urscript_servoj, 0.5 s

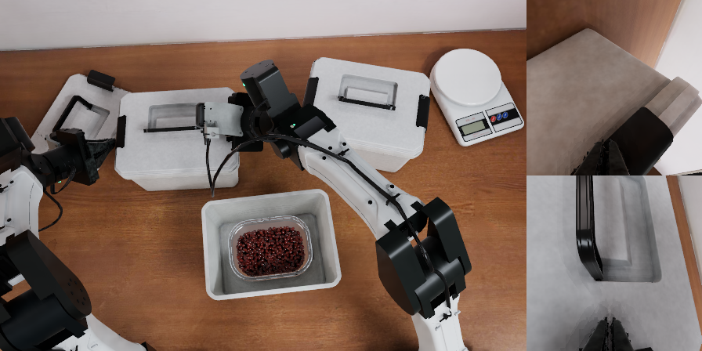R joints 33 125 105 -23 -23 -53, 458 129 161, 34 69 -64, 91 -6 42, 0. L joints 30 114 81 -34 50 -60, 443 351 125, 60 -55 -59, 72 4 70, 0. Camera 82 26 913, 33 3 -94, -3 -100 -4
servoj([0.5789, 2.1896, 1.8258, -0.3999, -0.4027, -0.9295]) # right
rq_move(255) # right
servoj([0.5238, 1.9914, 1.4075, -0.5881, 0.8797, -1.0393]) # left
rq_move(255) # left

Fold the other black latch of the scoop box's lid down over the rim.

servoj([0.5868, 2.2163, 1.8536, -0.4224, -0.3937, -0.9259]) # right
servoj([0.5068, 1.9879, 1.3996, -0.5914, 0.8839, -1.0608]) # left
